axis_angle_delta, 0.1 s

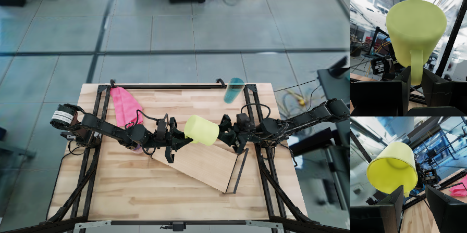R -37 -135 310, 3 98 21, 83 9 -55, 33. L -64 -43 312, 1 -97 25, -94 8 33, 12. Camera -262 10 937, 42 0 -91, 0 -100 -1

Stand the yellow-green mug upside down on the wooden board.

right position: -0.3 -3.9 1.3; rotation: -0.99 0.10 0.10 0.9; gripper: 3.4
left position: -0.2 0.9 -0.2; rotation: 0.96 -0.14 -0.22 2.7; gripper: 0.0
